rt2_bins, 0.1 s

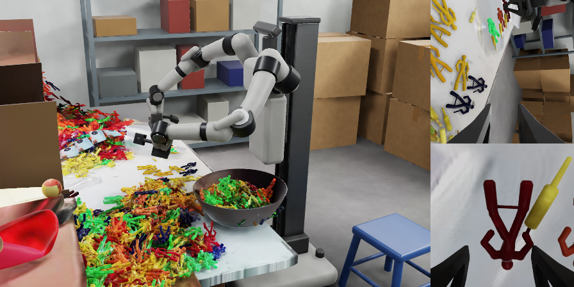R 319 -534 43, -1 -16 -99, 7 99 -16, 53. L 401 -72 173, -31 -88 -35, -34 -24 91, 22. Camera 853 1689 836, -33 -88 -34, -93 36 0

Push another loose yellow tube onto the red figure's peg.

0 128 128 128 128 128 128 99 127 128 127 128 128 128 188
